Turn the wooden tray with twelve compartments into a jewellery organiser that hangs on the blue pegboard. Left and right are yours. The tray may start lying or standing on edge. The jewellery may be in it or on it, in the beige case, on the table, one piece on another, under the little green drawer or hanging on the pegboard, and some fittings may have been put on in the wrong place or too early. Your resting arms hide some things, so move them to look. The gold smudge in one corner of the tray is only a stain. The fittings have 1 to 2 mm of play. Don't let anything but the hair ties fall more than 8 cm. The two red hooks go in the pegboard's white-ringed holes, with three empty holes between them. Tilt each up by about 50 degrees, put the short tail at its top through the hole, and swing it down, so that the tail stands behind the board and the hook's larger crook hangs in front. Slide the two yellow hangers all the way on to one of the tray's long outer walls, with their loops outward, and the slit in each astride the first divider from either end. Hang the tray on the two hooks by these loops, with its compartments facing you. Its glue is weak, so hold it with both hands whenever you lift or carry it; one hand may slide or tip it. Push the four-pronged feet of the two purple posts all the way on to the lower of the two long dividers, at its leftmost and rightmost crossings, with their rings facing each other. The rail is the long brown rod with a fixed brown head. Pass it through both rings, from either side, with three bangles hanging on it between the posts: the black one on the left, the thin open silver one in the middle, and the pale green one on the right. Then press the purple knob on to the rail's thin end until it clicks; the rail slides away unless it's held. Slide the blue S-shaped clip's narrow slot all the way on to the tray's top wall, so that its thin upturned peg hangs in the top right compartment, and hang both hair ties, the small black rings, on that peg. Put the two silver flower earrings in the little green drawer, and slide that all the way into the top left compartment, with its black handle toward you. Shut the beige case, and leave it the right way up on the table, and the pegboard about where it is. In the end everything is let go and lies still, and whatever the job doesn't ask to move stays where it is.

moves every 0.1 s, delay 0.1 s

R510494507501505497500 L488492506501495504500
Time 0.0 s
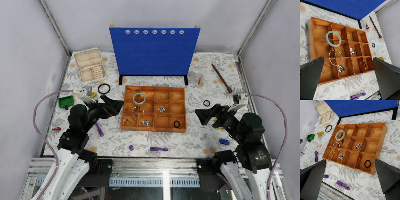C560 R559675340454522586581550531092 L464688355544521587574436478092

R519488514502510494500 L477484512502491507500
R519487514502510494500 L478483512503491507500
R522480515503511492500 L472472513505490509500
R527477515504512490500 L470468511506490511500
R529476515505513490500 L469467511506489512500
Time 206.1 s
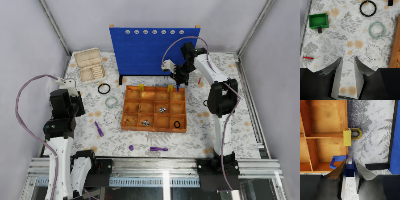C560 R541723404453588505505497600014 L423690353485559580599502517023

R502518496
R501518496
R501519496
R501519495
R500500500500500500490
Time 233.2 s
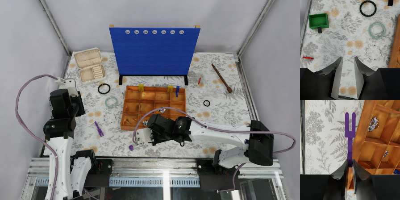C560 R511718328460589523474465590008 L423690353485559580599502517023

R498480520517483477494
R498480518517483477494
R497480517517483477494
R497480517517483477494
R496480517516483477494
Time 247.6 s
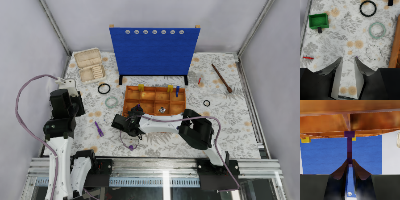C560 R489721365505569573400498509007 L423690353485559580599502517023

R497450471
R498455461499499499494
R497462453
R500473458499499498493
R504479470
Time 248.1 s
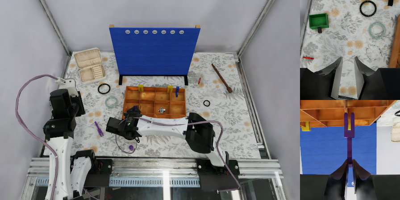C560 R485708353503570572400499505008 L423690353485559580599502517023

R507485484499503499493
R506488492500503500493
R505495502
R503500508
R502501509
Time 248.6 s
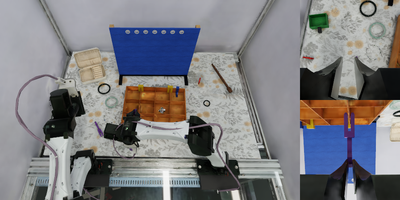C560 R486706350505570571400501507008 L423690353485559580599502517023

R503504510
R502505511
R501505511
R500504510
R499502507
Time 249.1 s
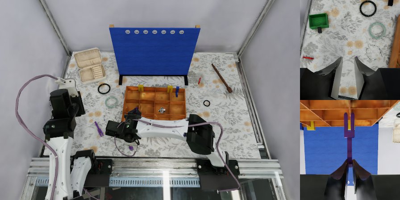C560 R488709354506570571400501508008 L423690353485559580599502517023

R499502507
R499502507
R500504508
R501503507
R500502504
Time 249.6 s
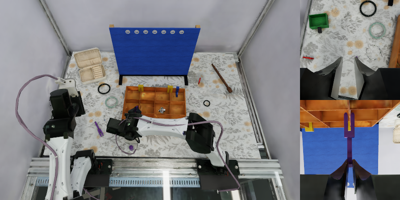C560 R488710356506570571400500508008 L423690353485559580599502517023

hold
hold
hold
hold
hold
